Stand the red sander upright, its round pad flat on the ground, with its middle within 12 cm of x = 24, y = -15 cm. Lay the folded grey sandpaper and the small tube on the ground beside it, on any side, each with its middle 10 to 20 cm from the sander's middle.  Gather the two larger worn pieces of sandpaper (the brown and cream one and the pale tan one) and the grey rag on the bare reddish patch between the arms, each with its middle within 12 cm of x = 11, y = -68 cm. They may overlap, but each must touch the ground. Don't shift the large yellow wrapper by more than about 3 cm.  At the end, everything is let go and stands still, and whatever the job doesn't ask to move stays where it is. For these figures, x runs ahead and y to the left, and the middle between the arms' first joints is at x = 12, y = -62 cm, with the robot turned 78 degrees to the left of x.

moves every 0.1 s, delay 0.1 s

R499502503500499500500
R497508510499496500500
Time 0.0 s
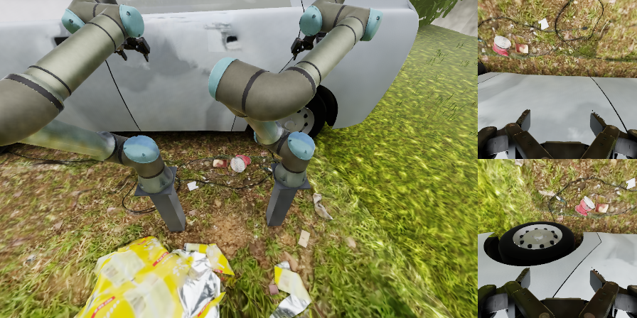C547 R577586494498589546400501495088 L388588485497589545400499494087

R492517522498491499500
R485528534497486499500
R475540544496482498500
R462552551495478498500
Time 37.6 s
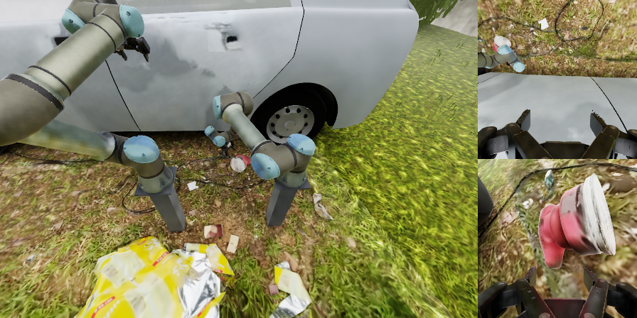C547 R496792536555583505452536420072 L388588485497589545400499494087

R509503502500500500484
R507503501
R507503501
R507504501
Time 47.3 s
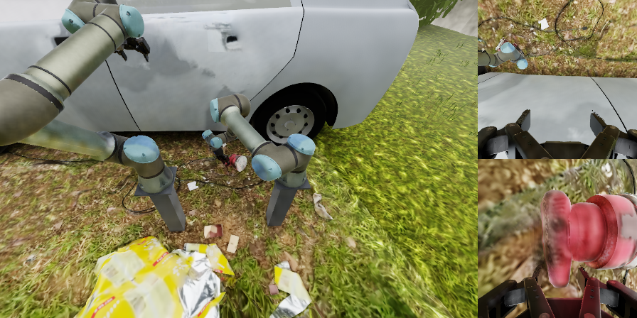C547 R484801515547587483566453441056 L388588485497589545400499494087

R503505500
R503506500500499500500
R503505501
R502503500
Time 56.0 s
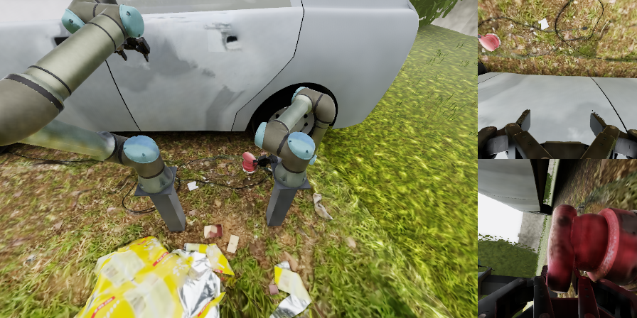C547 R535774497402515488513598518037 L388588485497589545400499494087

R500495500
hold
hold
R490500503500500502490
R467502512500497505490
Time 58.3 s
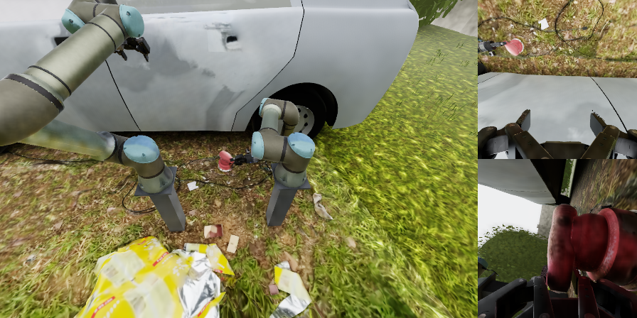C547 R490781506403498476494599516037 L388588485497589545400499494087

R507503494500500499514
R507502492500500500510
R507502492500499500525
R507501494501500500521
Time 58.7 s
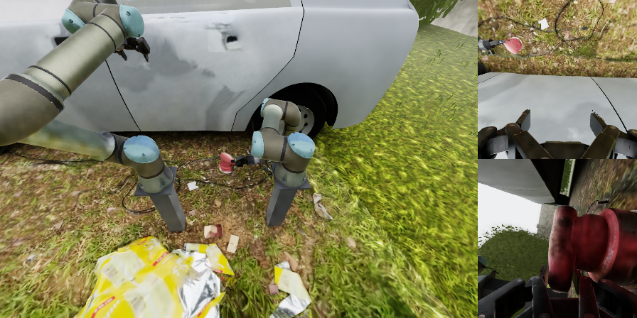C547 R493783503403498476495599516044 L388588485497589545400499494087

R507503493500500500513
R507502492
R511501497
R514501500
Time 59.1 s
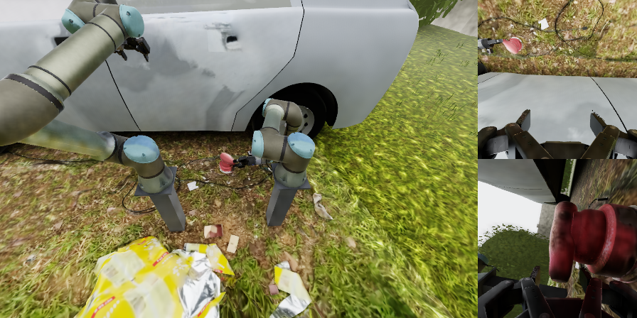C547 R496783501403498476494599516061 L388588485497589545400499494087

R516501504
R515500504
R510500502
R509499502500500498500
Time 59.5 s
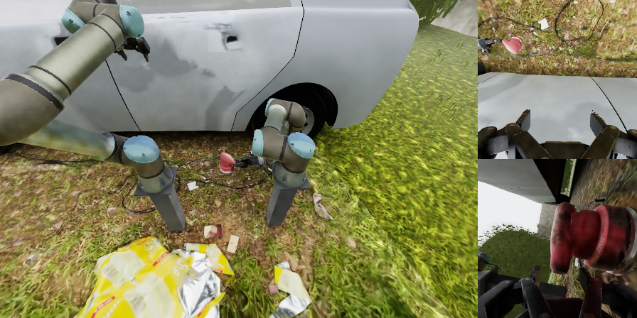C547 R501783502403498476494599516061 L388588485497589545400499494087

R509498503501500497500
R510497503501500497500
R510494503502500493500
R509491503503500489500
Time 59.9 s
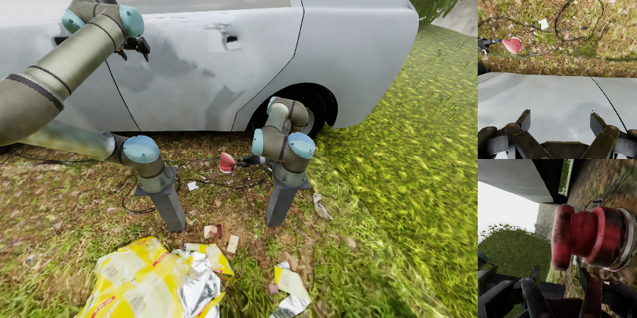C547 R504783502403502476497599517061 L388588485497589545400499494087

R510487503503500486500
R509488503504499486500
R509487503504500485527
R509487503504500485527
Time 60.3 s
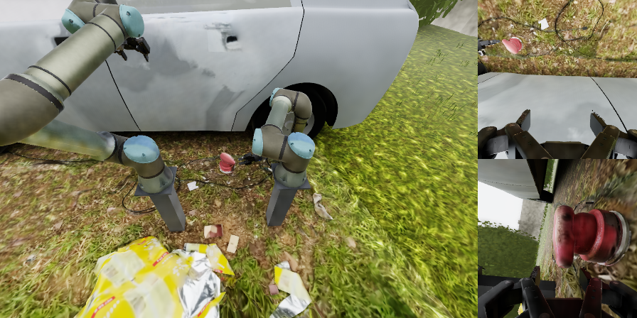C547 R507779503405519476514597521061 L388588485497589545400499494087

R506491502502500490526
R504497502501500496514
R501500501
hold
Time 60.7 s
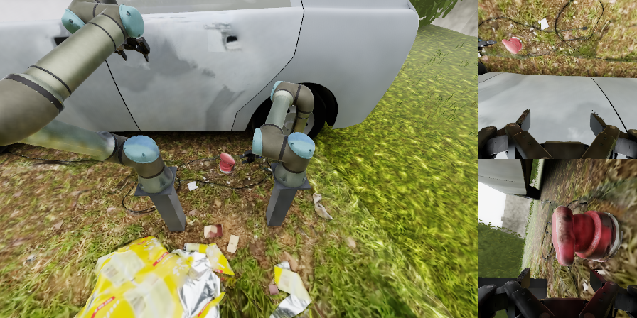C547 R509776504407530477524594523088 L388588485497589545400499494087

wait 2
R503501500
R512505501503501498500
R526510502506501496500
R541515503509502494500
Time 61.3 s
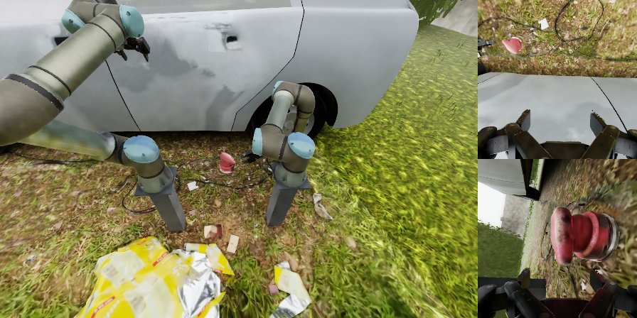C547 R510776504407530478525594524088 L388588485497589545400499494087

R554519503512503492500
R566523501514504490500
R577526498515505487500
R588528494514505484500
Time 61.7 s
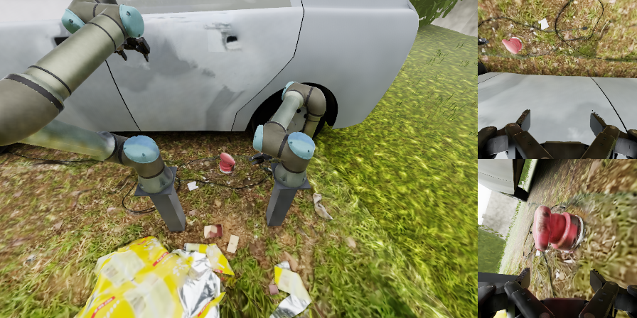C547 R532784505411544488537585538088 L388588485497589545400499494087

R596529488514506481500
R602529482513507479500
R607528474511508477500
R610525465508508475500
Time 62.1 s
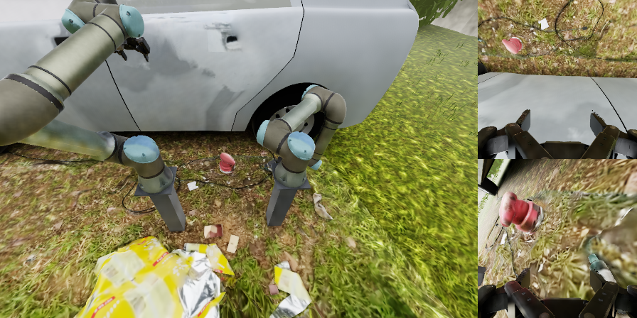C547 R567794500424565504559566547088 L388588485497589545400499494087

R610521455505508473500
R607516446503509473500
R602511437500510473500
R595506430497510475500
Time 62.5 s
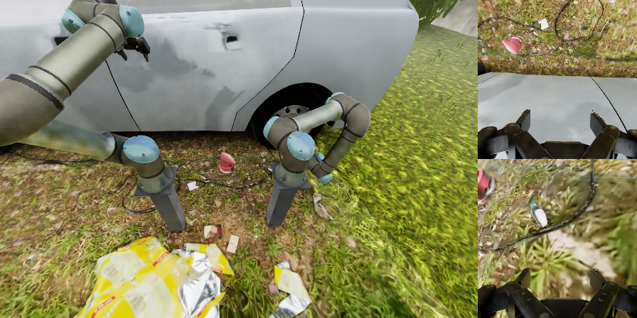C547 R602801486447584514579543544088 L388588485497589545400499494087

R586500425493510476500
R575496423492510478500
R563492423491510481500
R551489426491509484500
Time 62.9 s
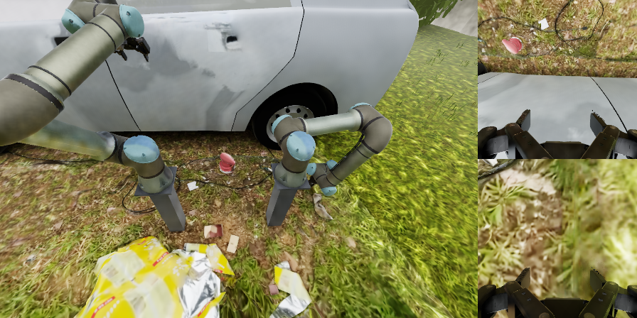C547 R634801460477596513593518531088 L388588485497589545400499494087

R540488434491508487500
R530488444492507489500
R520491458494506492500
R510494474496504495500
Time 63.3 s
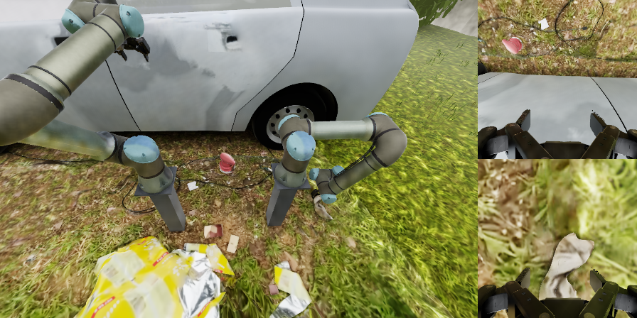C547 R651797434497600503598502519088 L388588485497589545400499494087

R503498489498502498500
R500499497
hold
hold
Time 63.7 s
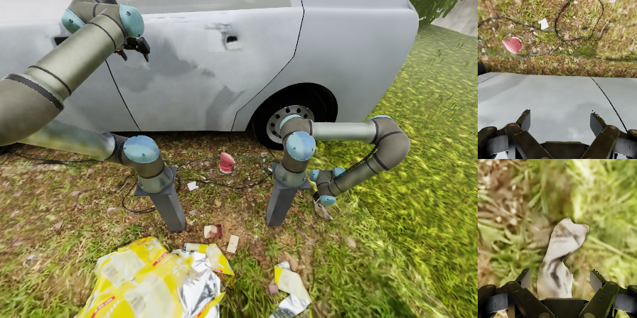C547 R653796429500600500599500516088 L388588485497589545400499494087

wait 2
R499504500
R498508500500502500500
R498510500
R499509500500503500500
R500508500
R499508500500503500500
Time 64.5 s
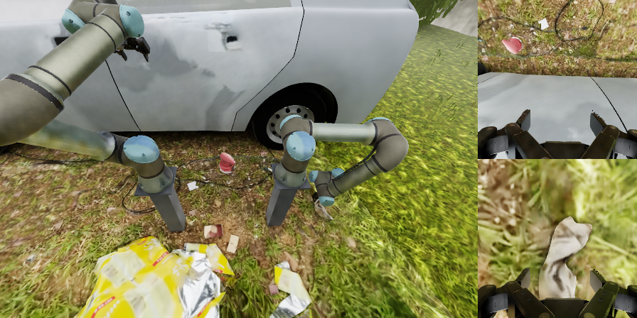C547 R652799429500600500599500514088 L388588485497589545400499494087

R499507500
R499506500
R500505500500501500500
R500505500
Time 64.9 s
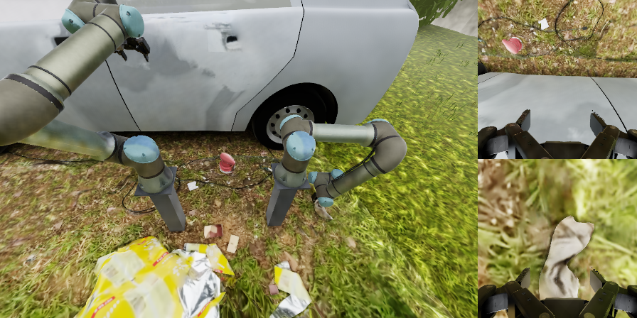C547 R652801429500600500599500511088 L388588485497589545400499494087

R500505500
R500505500500501500500
R500505500
R500503500
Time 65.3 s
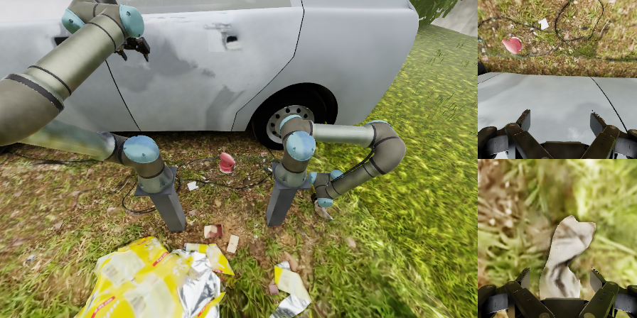C547 R651803429499600500599500510088 L388588485497589545400499494087

R499503500
R500503500
R500504500
R501503500
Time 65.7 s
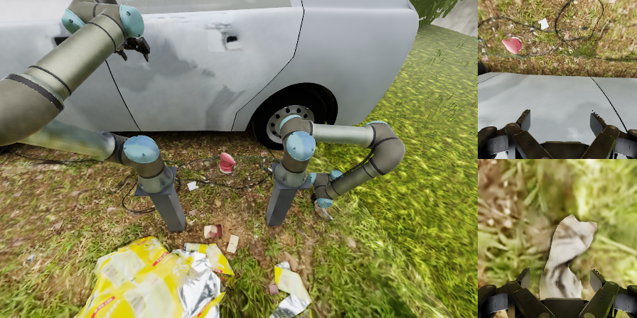C547 R651804429499600500600501510088 L388588485497589545400499494087

R501503500
R501503500
R500504500
R500504500
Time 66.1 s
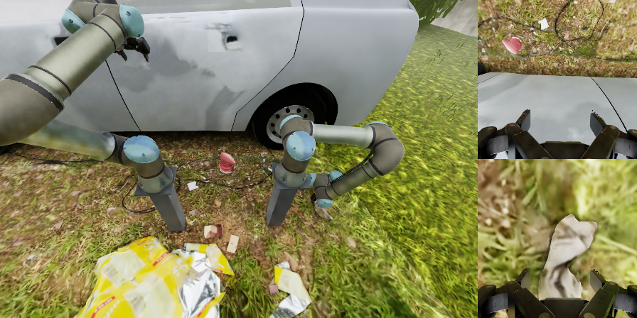C547 R651805429500600500600500510088 L388588485497589545400499494087

R500503500
R501503500
R500502500
R500502500
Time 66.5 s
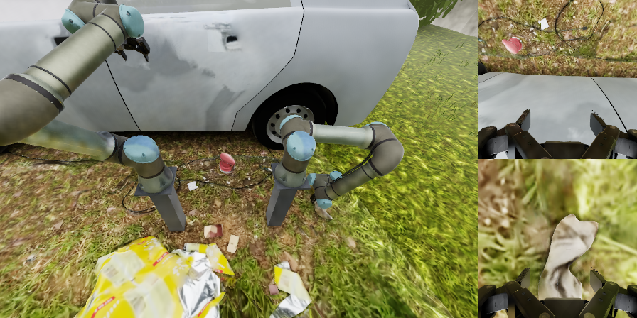C547 R651805429500600500600500510088 L388588485497589545400499494087

hold
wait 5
R500504500
R500507500
R500509500
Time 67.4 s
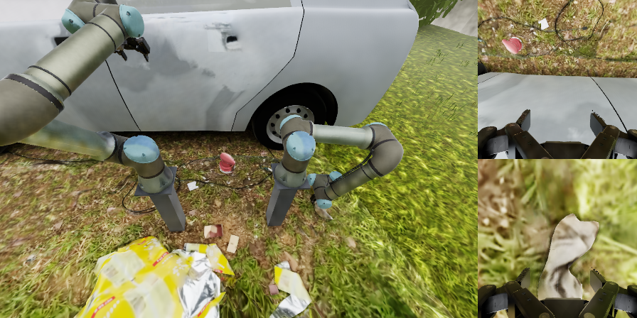C547 R651807429500600500600500510088 L388588485497589545400499494087

R500508500
R500506500500501500460
R500504500500501500460
R499502500500500500460
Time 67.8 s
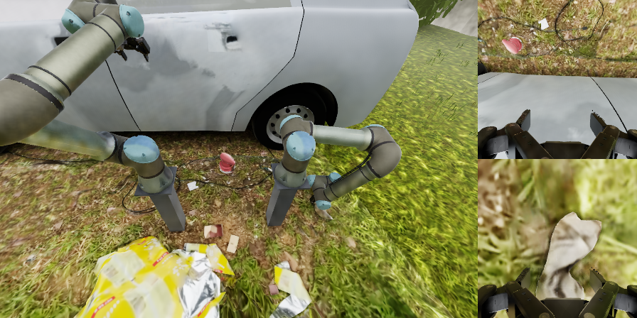C547 R652809429500600500600500509079 L388588485497589545400499494087

R500501500500500500460
R500500500500500500460
R500500500500500500460
R500500500500499500466
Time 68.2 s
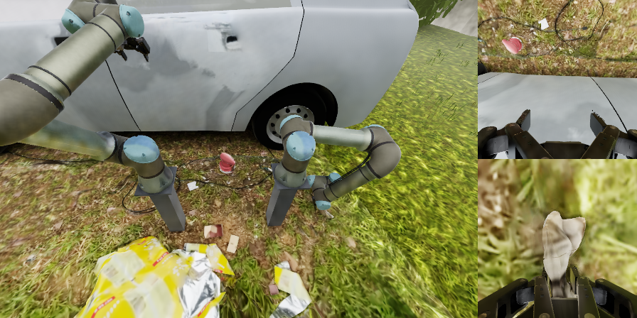C547 R651810429500600500600500509029 L388588485497589545400499494087

R500500500500500500476
R500500500500500500477
R500500500500500500477
R500500500500500500477
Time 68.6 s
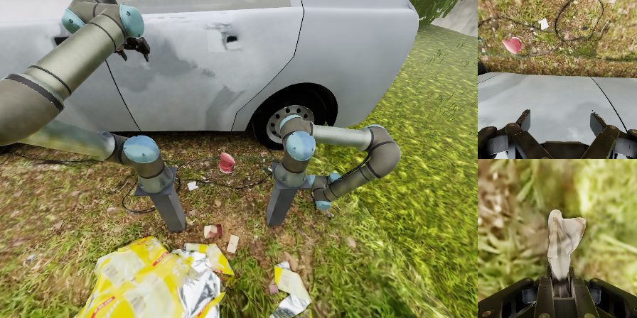C547 R652810429500600500600500509023 L388588485497589545400499494087

hold
R500494500
R500489500
R500485500
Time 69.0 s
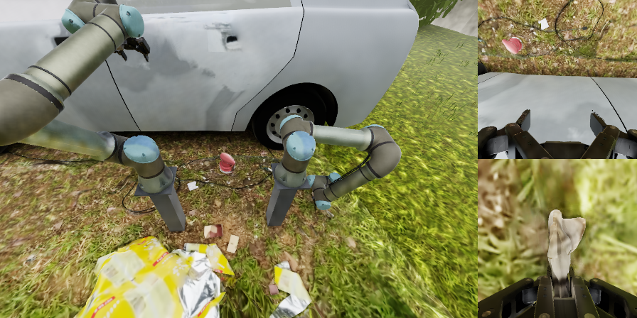C547 R651809429500600500600500509023 L388588485497589545400499494087

R501485500
R501484500
R501484500
R501484500
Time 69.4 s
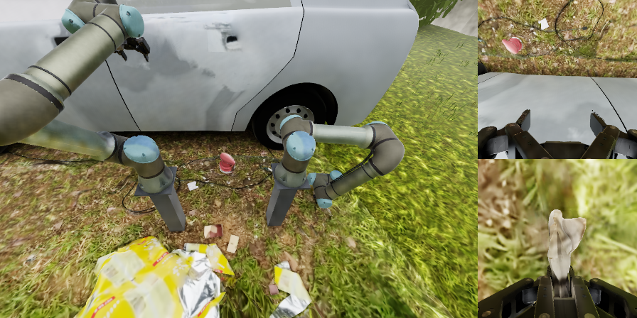C547 R651804429500600500600500509023 L388588485497589545400499494087

R501485500
R501484500
R501485500
R501484500
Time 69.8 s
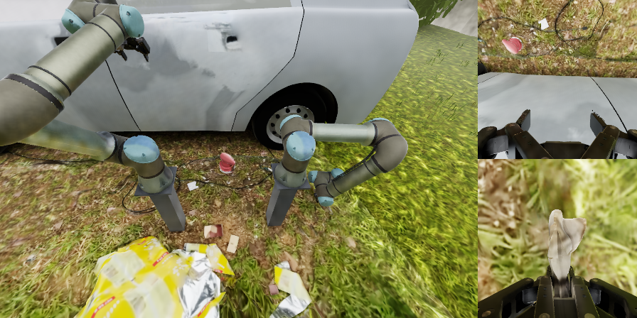C547 R651798429500600500600500509023 L388588485497589545400499494087

R501485500
R501484500
R501485500
R501484500
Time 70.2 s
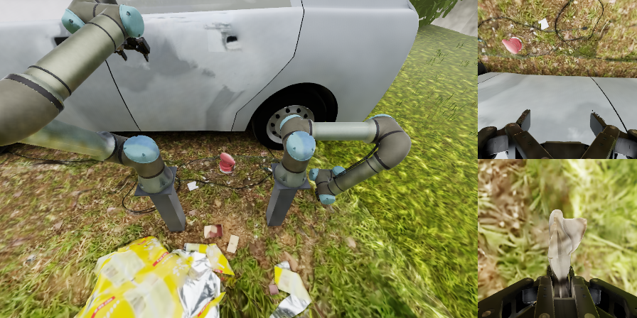C547 R651793429500600500600500509023 L388588485497589545400499494087

R500485500
R500490500
R500495500
hold
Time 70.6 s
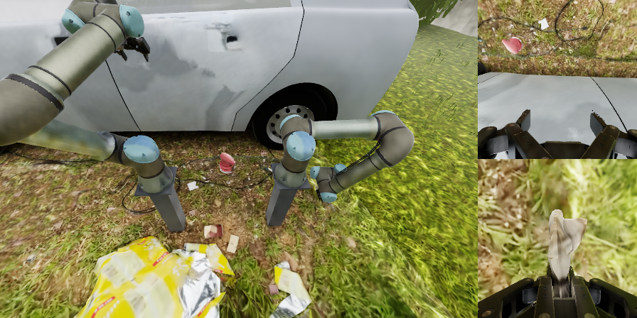C547 R651789429500600500600500509023 L388588485497589545400499494087

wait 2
R500500502
R498500506500499500490
R495500513500497500490
R491500521500496500490
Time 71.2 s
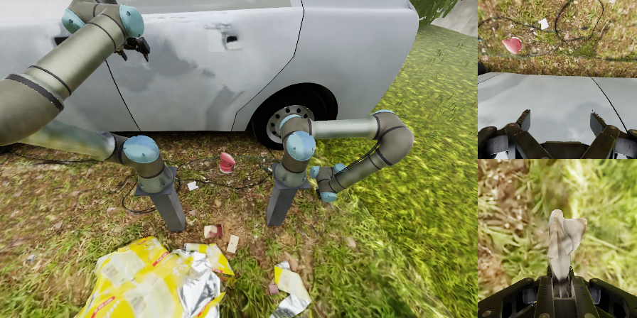C547 R651788430500600500600500510022 L388588485497589545400499494087

R487500528500495500490
R482500534500494500490
R477500539500493500490
R471500544500492500490
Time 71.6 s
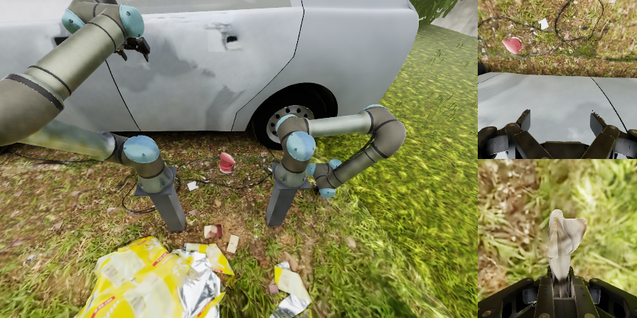C547 R646788440500600500599500516022 L388588485497589545400499494087

R465500547500491500490
R458501549500490500490
R452501549500489500490
R445501549500488500490
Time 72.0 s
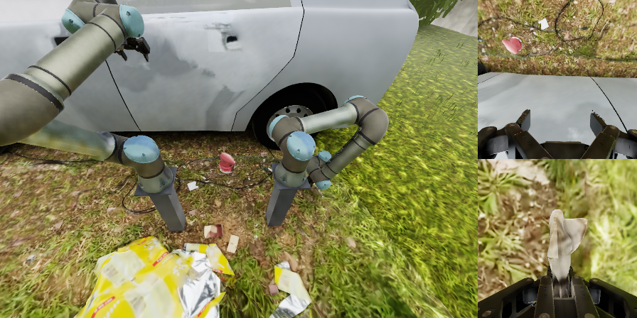C547 R634788457500600500596500528022 L388588485497589545400499494087

R438500547500488500490
R431501544500487500490
R425501540500487500490
R419501534500486500490
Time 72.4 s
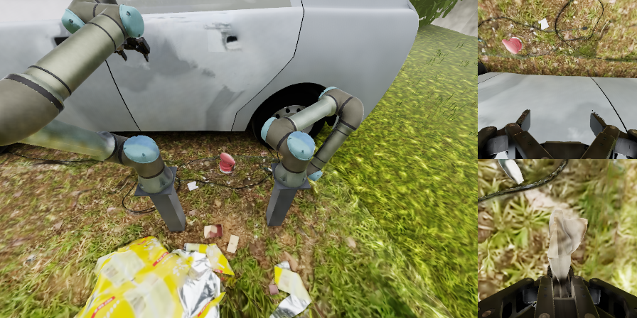C547 R612788474500600500591500542022 L388588485497589545400499494087

R414500527500486500490
R410500519500485500490
R408500511500485500490
R406501502500485500490
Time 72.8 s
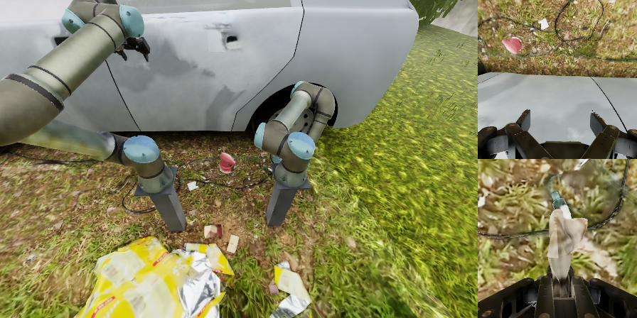C547 R581788484500600500582500558022 L388588485497589545400499494087

R405501492500484500490
R406501483500484500490
R409500474500484500490
R412500465500485500490
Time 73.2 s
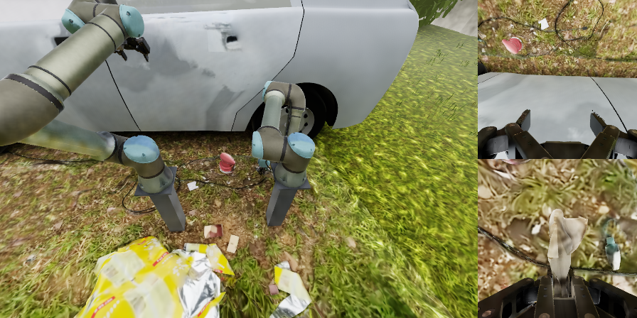C547 R551789483500600500570499571022 L388588485497589545400499494087

R417500457500485500490
R423500449500485500490
R430500444499485500490
R437501438499485500490
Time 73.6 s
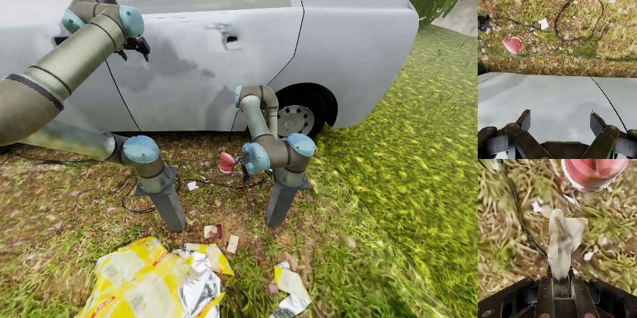C547 R517788467500600501553499585022 L388588485497589545400499494087

R444501435499485500490
R452500433500486501490
R461500432500487500490
R468500431500488500490
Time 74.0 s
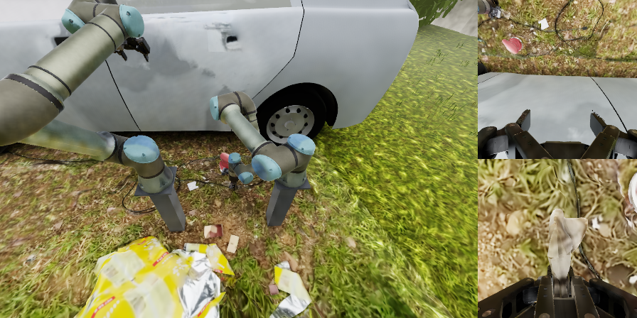C547 R497788444500600500537500593022 L388588485497589545400499494087

R475500433500488500490
R481500435500488500490
R487500439500489500490
R491500443500490500490
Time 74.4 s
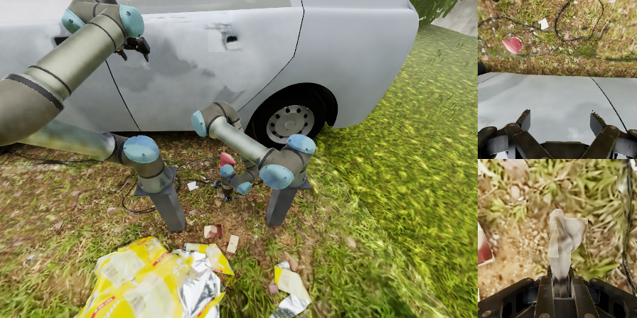C547 R488788421500600500523500597022 L388588485497589545400499494087

R496500448500491500490
R499501453500492500490
R501501459500493500490
R502500467500495500490
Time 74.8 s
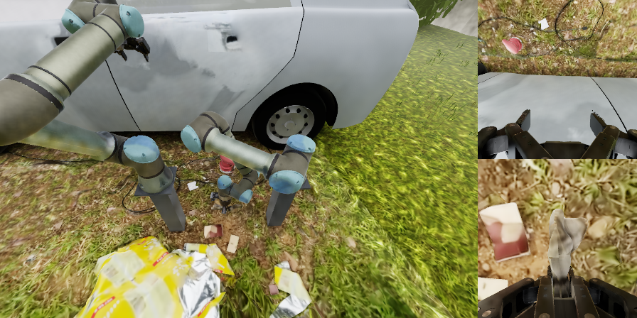C547 R486788402500600500512500599022 L388588485497589545400499494087

R503500474500496500490
R503500481500497500490
R502500488
R502500494
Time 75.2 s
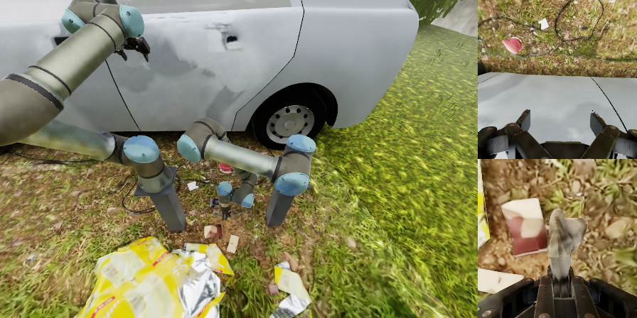C547 R486788394500600500507500600022 L388588485497589545400499494087

R501500498
hold
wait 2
R501506499
R501512499
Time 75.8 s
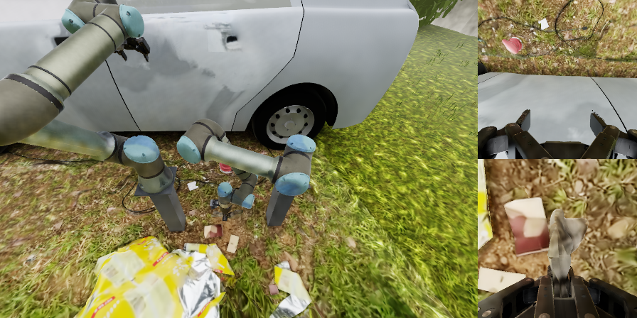C547 R486788393500600500506500600022 L388588485497589545400499494087

R500516500
R499515500
R499515500
R499516500
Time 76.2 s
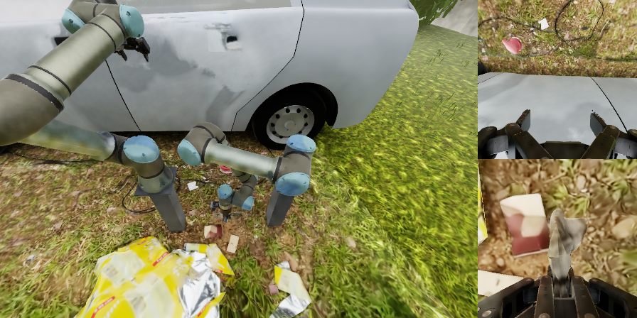C547 R486793393500600500506500600022 L388588485497589545400499494087

R500516500
R500515500
R500510500
R500507500
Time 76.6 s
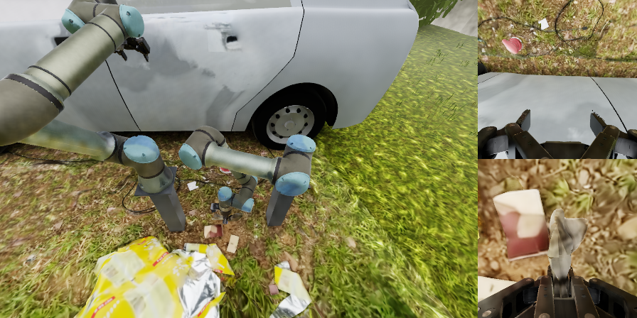C547 R486799393500600500506500600022 L388588485497589545400499494087

R500506500
R500506500500500500540
R499504500500500500540
R500502500500500500540
